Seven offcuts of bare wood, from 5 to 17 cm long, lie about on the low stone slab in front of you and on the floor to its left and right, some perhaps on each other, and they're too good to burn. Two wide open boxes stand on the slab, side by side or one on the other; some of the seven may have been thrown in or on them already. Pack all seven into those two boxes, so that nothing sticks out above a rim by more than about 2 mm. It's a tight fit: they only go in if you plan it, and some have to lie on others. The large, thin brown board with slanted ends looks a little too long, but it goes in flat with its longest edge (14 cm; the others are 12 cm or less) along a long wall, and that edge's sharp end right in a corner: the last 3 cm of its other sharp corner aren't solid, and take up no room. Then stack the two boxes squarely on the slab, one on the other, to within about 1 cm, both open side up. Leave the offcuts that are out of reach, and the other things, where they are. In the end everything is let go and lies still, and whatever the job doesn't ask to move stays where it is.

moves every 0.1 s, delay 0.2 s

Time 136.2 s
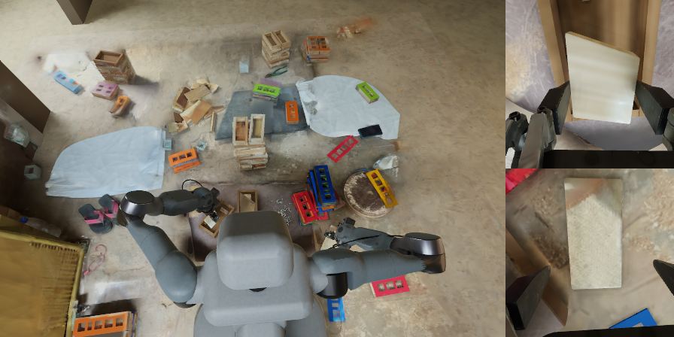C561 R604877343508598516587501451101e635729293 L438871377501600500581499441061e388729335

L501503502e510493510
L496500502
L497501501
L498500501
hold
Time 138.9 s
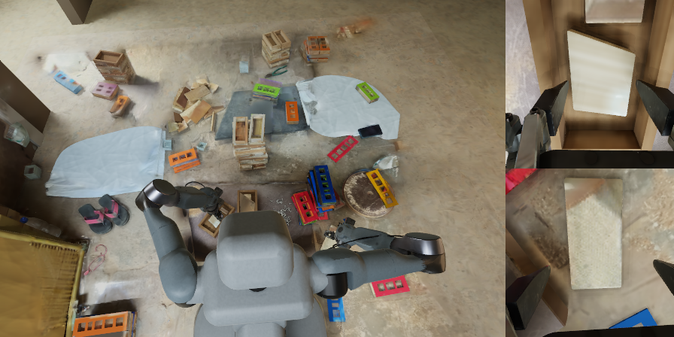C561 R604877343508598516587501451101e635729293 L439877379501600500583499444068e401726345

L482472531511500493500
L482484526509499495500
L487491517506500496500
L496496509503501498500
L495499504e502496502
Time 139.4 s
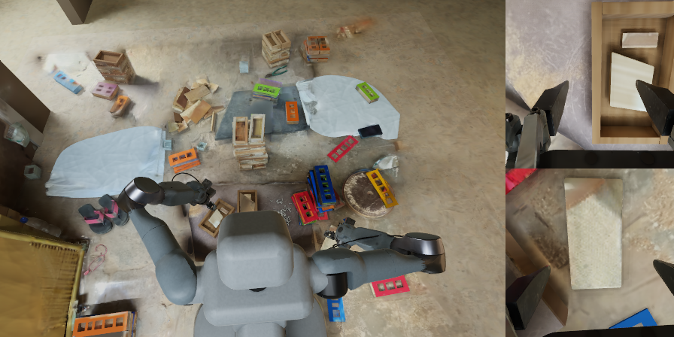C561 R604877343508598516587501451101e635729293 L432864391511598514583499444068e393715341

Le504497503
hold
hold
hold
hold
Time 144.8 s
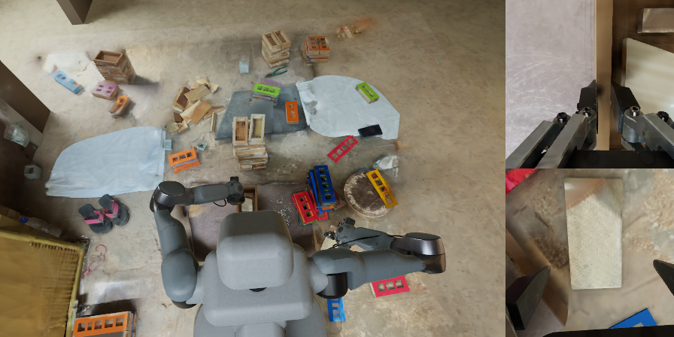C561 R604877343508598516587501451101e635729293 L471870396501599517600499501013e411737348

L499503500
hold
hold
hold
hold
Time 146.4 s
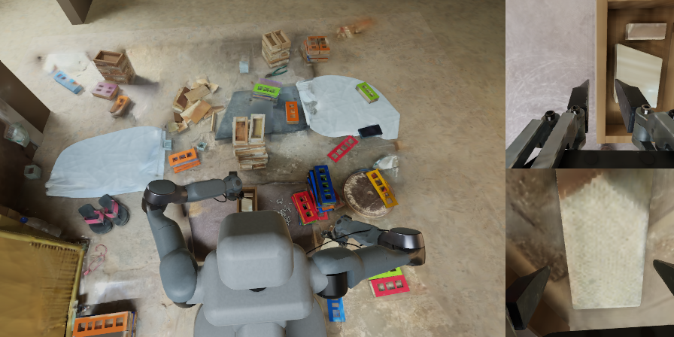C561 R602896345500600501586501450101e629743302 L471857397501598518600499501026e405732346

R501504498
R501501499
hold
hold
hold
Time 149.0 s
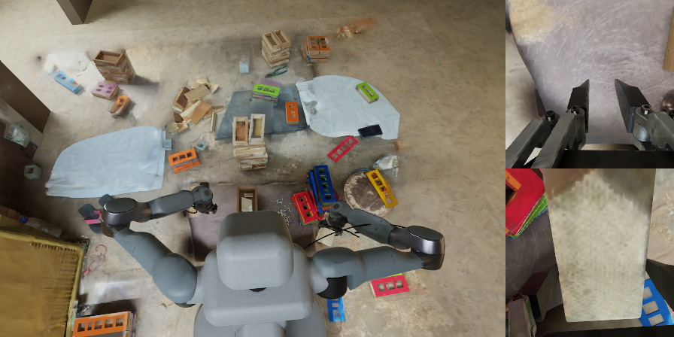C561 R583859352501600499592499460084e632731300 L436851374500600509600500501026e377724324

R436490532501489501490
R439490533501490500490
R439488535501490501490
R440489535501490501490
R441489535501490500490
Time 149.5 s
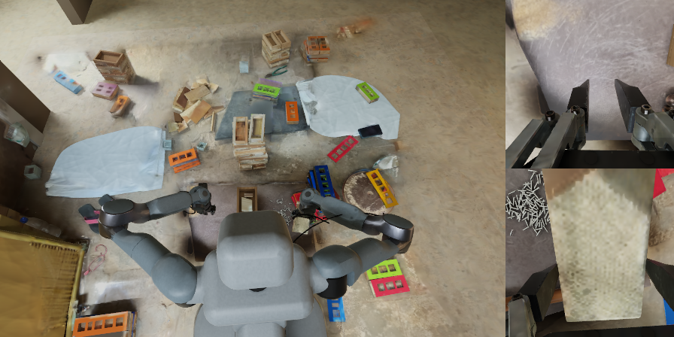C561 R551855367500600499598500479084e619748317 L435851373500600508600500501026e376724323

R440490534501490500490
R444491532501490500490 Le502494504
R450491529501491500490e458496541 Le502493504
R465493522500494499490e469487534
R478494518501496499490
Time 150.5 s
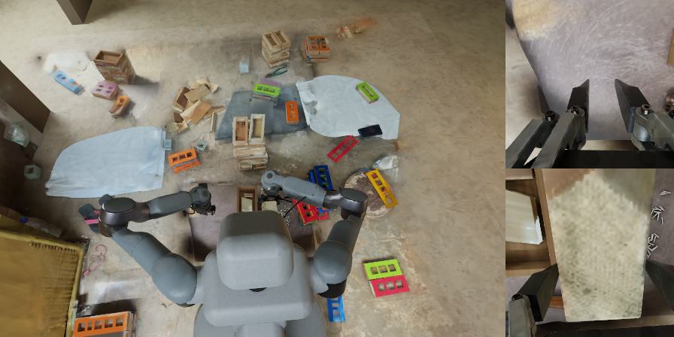C561 R514850385500600500600500502084e592753343 L435851373500600508600500501026e376722324

R501499502
R501499502
R501499502
hold
hold
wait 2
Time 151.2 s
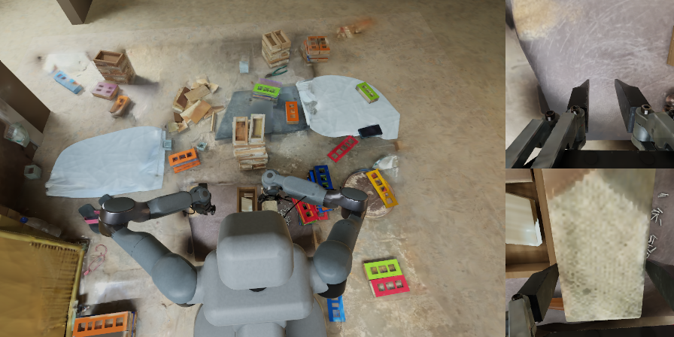C561 R515849386500600500600500501084e590753345 L435851373500600508600500501026e376722324

R491503502
R483507504
R465514507501500500490
R454520510502500499490e455504520
R446523508502499499490e447504520
R450522513503499498490
R464520511
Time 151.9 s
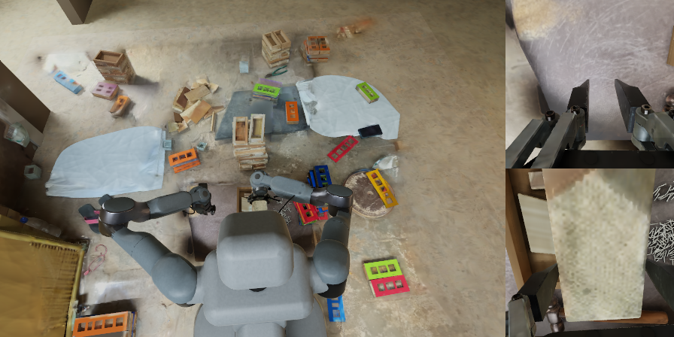C561 R496856389500600503600500502084e577755349 L435851373500600508600500501026e376722324

R477518506
R491518503
R493516500
R498511498e494499502
R499505498e498497502
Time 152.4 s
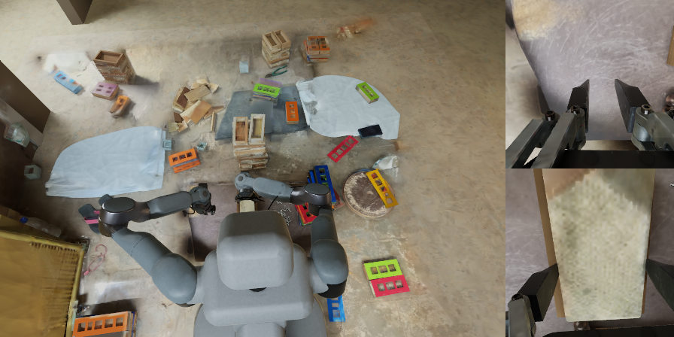C561 R483864393501600505600499501084e561758352 L435851373500600508600500501026e376722324

hold
hold
hold
hold
hold
hold
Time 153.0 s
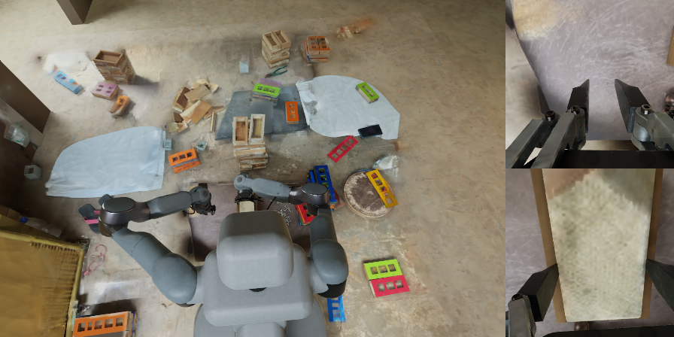C561 R483865393501600504600499501084e559758353 L435851373500600508600500501026e376722324

R500503499
R500505499501500500490
R500506496
R500507493
R500505493
R501504495498500500490
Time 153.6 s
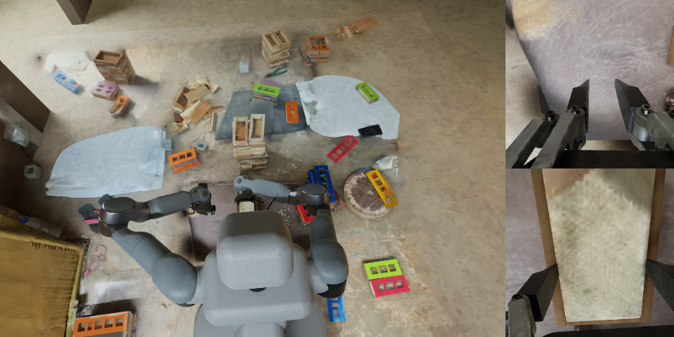C561 R483867392501600505600499502084e559758352 L435851373500600508600500501026e376722324

R501504497
R501504498498500500490
R499504498497500500490
R499505498497500500490e495496503
R500505500e496496503
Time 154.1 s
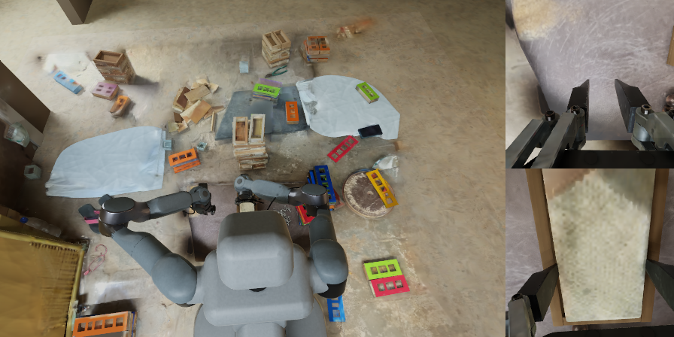C561 R483868391501600502600499502084e558759352 L435851373500600508600500501026e376722324

R501505501499500500490
R500503500
hold
hold
hold
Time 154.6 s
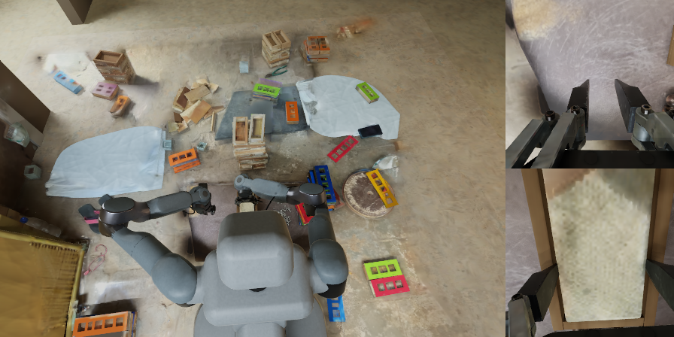C561 R483870392501600501600499502084e556758353 L435851373500600508600500501026e376722324

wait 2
R500501499499500500514
R500500499499500500505
R501492501
R500484502
R500470510
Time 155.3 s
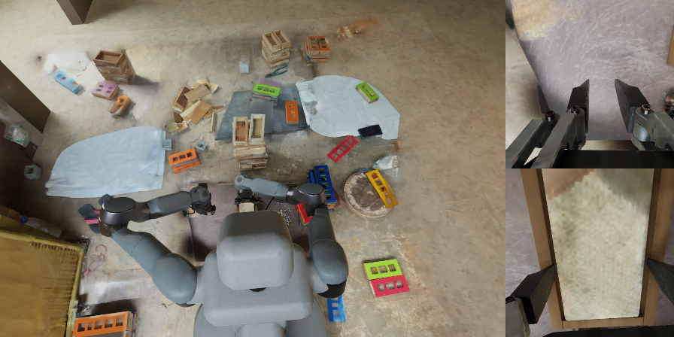C561 R483869391501600499600499502089e557757353 L435851373500600508600500501026e376722324

R500461515
R500465516
R499475512
R500489505
R501495503
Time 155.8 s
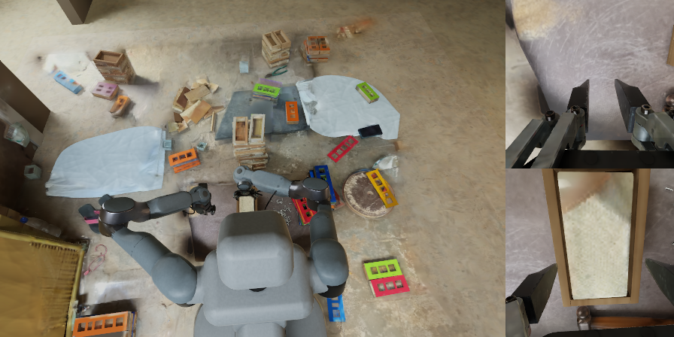C561 R483855396501600499600499502089e559752356 L435851373500600508600500501026e376722324

R502499501
R502499501
R501499501
R501499501
hold
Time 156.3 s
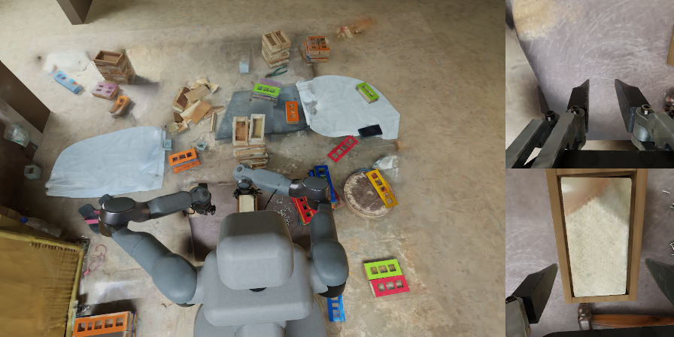C561 R483854396501600500600499502089e559751356 L435851373500600508600500501026e376722324

hold
hold
hold
hold
hold
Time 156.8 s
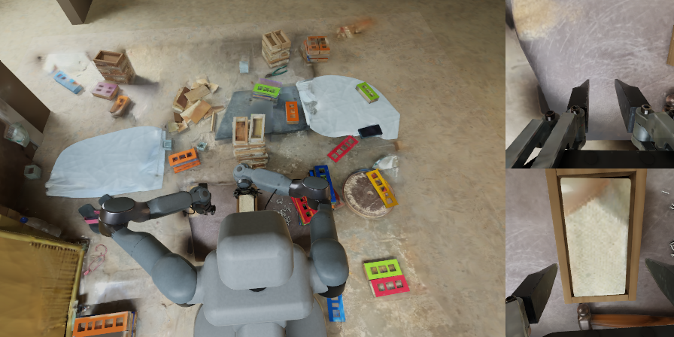C561 R483854396501600500600499502089e559751356 L435851373500600508600500501026e376722324

hold
hold
hold
hold
hold
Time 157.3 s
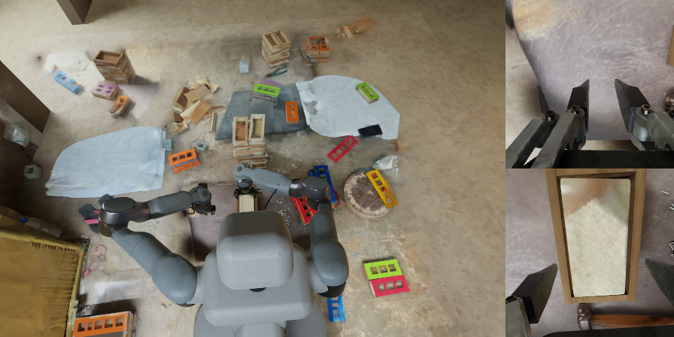C561 R483854396501600500600499502089e559751356 L435851373500600508600500501026e376722324

done
